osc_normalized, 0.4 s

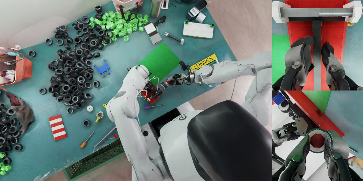R 292 -123 66, 33 79 -51, -67 -19 -72, 23. L 310 32 51, -39 -9 -92, -24 97 0, 13. Camera 296 130 1265, 4 -2 -100, -48 -88 0

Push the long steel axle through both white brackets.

[0.020, -0.025, -0.005, -0.003, -0.006, -0.018, 1.00, 0.003, 0.011, -0.001, 0.006, -0.001, 0.000, 1.00]
